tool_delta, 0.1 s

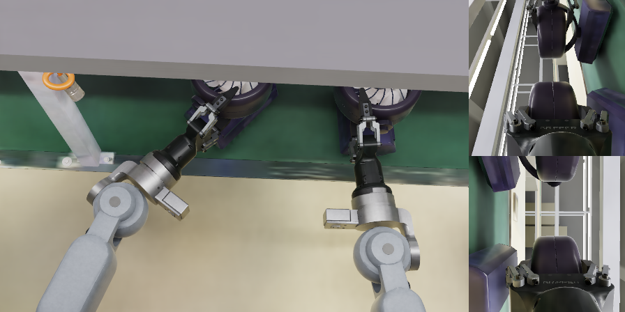R 231 984 485, -6 0 100, -1 -100 0, 79. L 3 981 488, 69 0 72, 0 100 1, 79. Camera 1151, 0 93 36, 100 0 0

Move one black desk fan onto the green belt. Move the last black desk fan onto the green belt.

R498495517500500501460 L494505516500499500458
